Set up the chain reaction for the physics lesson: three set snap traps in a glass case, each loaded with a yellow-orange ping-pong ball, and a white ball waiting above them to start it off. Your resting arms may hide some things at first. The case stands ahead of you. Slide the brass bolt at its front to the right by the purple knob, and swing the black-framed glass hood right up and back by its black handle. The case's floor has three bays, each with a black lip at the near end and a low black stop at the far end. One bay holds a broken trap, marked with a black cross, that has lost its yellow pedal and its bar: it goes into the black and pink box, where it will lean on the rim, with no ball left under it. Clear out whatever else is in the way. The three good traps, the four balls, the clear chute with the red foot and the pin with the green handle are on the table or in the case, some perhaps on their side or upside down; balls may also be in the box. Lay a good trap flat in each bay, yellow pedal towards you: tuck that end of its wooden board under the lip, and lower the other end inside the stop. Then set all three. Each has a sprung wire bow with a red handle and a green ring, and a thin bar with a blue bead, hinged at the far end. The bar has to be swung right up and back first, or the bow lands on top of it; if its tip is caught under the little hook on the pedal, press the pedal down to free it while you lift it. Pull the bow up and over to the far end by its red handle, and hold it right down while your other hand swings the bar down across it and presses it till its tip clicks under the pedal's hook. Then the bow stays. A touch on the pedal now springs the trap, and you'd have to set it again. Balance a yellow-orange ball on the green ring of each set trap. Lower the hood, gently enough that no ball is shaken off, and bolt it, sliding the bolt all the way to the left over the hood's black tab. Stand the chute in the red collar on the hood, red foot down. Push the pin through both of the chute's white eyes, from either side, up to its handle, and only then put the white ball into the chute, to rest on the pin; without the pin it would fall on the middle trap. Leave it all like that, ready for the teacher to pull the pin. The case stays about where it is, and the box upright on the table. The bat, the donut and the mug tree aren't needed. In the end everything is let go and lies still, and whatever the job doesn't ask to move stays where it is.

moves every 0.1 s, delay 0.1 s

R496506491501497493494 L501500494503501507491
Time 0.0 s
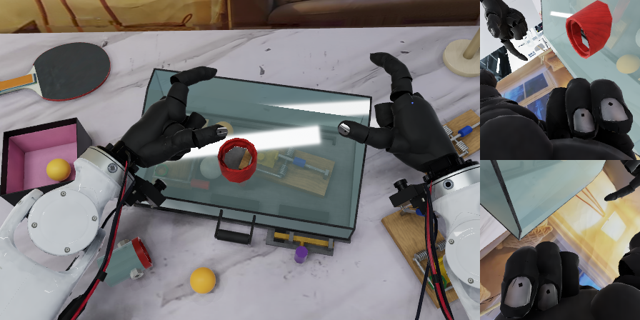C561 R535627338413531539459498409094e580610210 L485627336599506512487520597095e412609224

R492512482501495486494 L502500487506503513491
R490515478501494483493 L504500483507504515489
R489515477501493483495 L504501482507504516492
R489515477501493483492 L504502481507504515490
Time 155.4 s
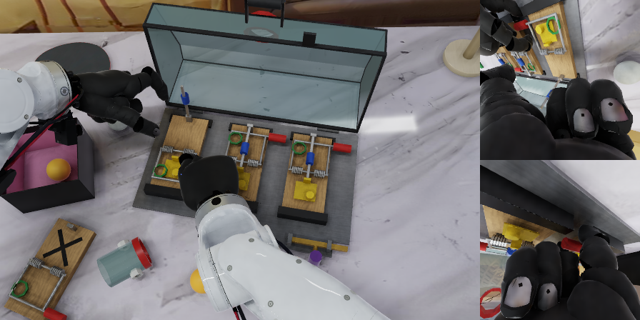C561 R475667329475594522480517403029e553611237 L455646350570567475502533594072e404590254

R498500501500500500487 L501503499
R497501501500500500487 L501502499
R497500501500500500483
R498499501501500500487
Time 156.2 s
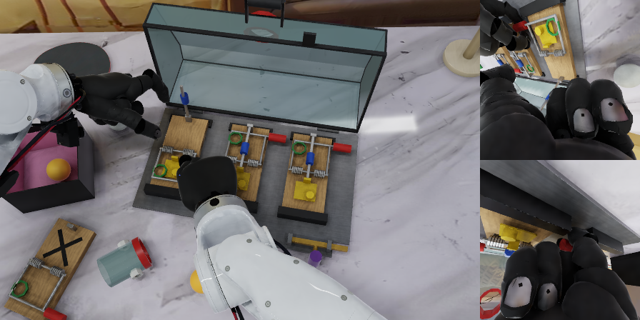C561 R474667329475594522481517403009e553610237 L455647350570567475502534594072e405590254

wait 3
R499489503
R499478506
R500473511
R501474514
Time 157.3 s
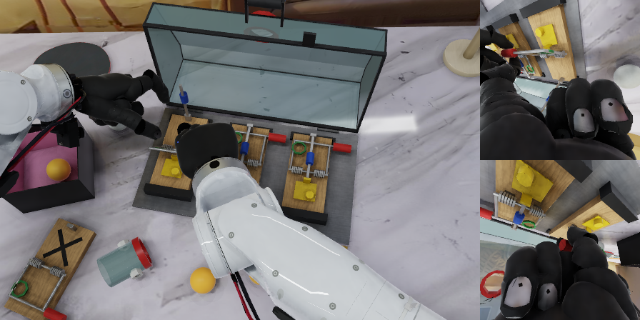C561 R476655338475594522481517403008e554607243 L455647350570567475502534594072e405590254

R505498526
R505502527
R504508525
R504512523
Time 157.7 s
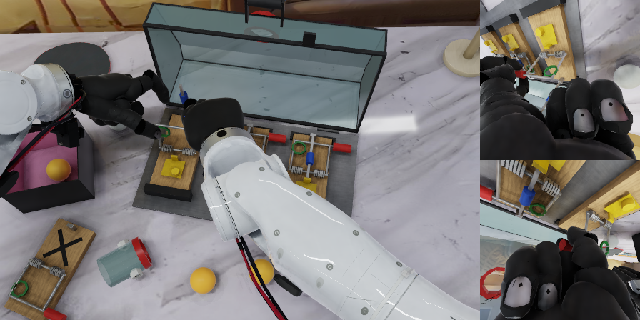C561 R478654348475594522481518403008e551604248 L455647350570567475502534594072e405590254

R503517520
R503520517
R502522512
R501522508
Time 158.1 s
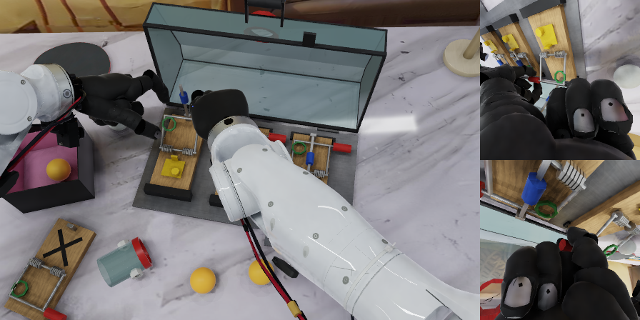C561 R479660356475594523481518404008e545601252 L455647350570567475502534594072e405590254

R500519504
R500517501
R499510500 L503507507506500500500
R499504499 L507514514511499500500
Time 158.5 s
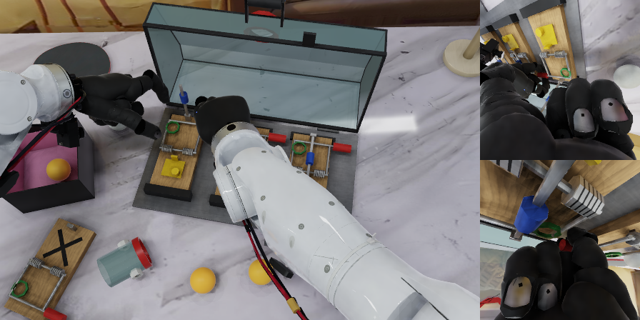C561 R480667358475594522480518404008e539599254 L455647351570567476502532595072e406591254

L512514514508499499500
L514509514504500499500
L517501508
L520496500
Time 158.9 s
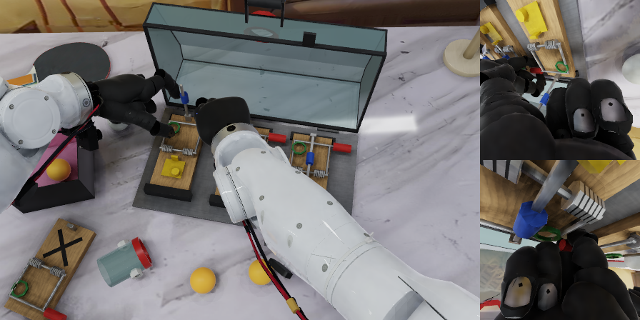C561 R480668358475594522480518404008e539599254 L459653356570569483501523597072e410592256

L511495488
L503496479
L495500476
L496503476
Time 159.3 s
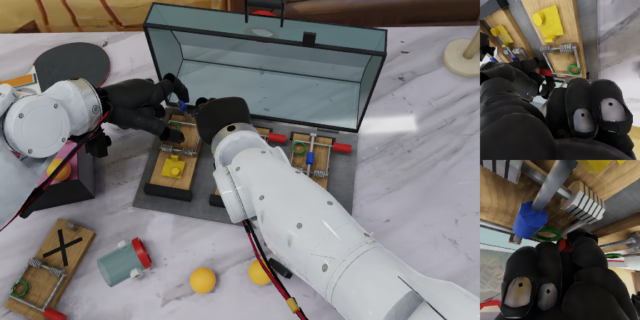C561 R480668358475594522480517404008e539599254 L463651351570569483501523597072e407594252

L497507478
L497508482
L497506487
L498505492
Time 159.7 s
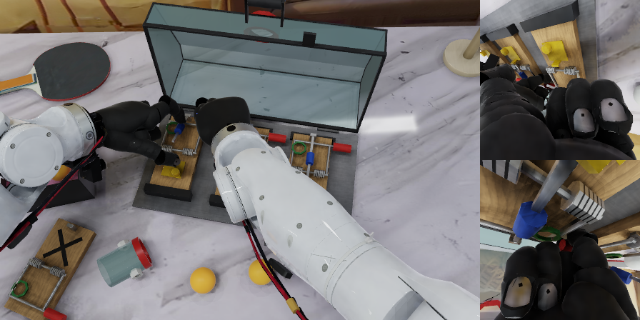C561 R480668358475594522480517404008e539599254 L461655342570569483501523597072e402596245

L499505494
L499505495
L499504496
L499502498
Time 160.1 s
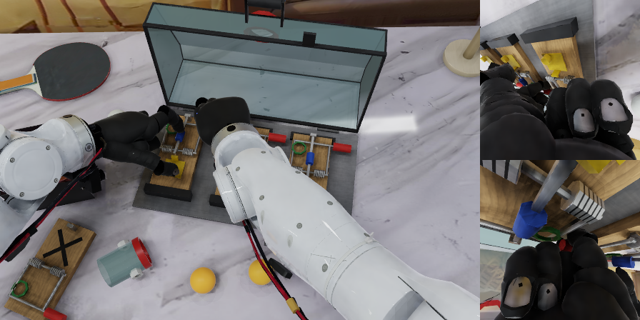C561 R480668358475594522480517404008e539599254 L461657340570569483501523597072e401597242

L499503498
L499504497
L499506496
L499504498
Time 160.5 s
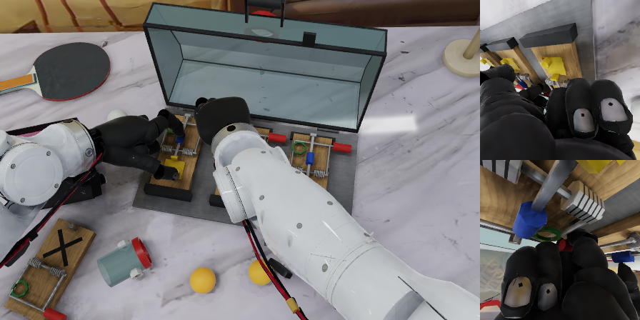C561 R480668358475594522480517404008e539599254 L461659339571569483501522597072e401597242

L499502499
L499502499
L499502499
L499502499
L499502499
L499502499
L499502499
L499502499
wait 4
R500498500 L497491499
R500495500 L495480500
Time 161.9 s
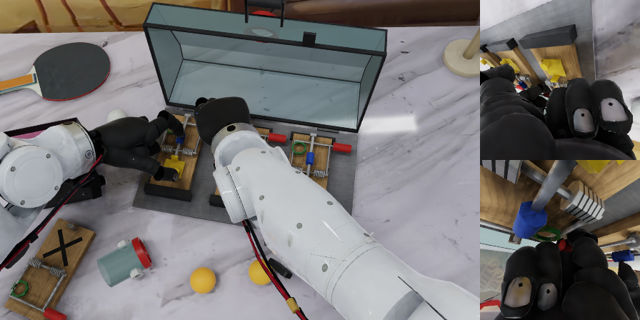C561 R480668358475594522480517404008e539599254 L460659338571569483501522597072e401597241

R500496500500500500524 L490469501500498502500
R500498501500500500524 L488461504501496502500
R504486501501500500512 L479459502500492505495
R511476501 L472459500499488509495
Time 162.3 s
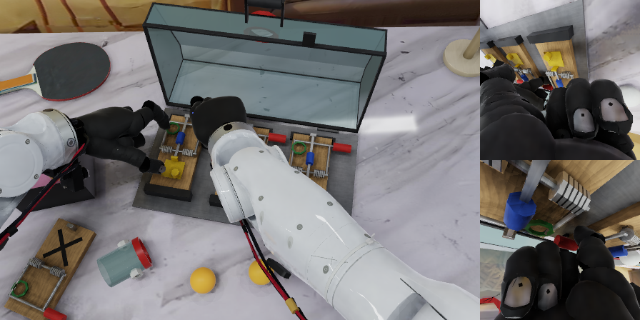C561 R478666357474594521481517403023e541600254 L455649338568572485495525597072e395593239

R512477489500497497506 L471469498500489509494
R509485474499493495506 L474479498500490508495
R508492475500493496500 L479488498499492506500
R506496474499493496508 L482490500500494505500
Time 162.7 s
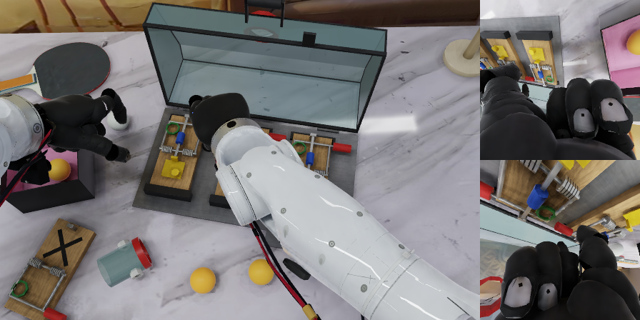C561 R480658350475595518489516402028e552603250 L442641337559580494475526593065e388588234

R506498470499492494508 L480493500499493506500
R505499466499491494500 L478494499499492506500
R505501478499494496500 L487493500500495503500
R506500479499495496507 L487494500500495503492
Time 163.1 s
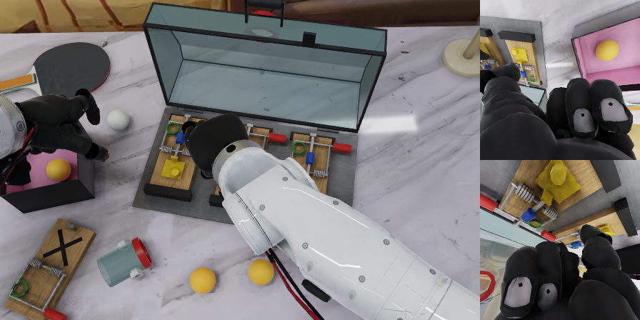C561 R479657337479597513502514401034e561605246 L433640336553585498463526589065e385586233

R507499473499493495507 L482494500500493505492
R505500466499491494500 L478494500500492507500
R505500479500494496500 L488494500500495504500
R505500479499494496508 L489497500499495503500
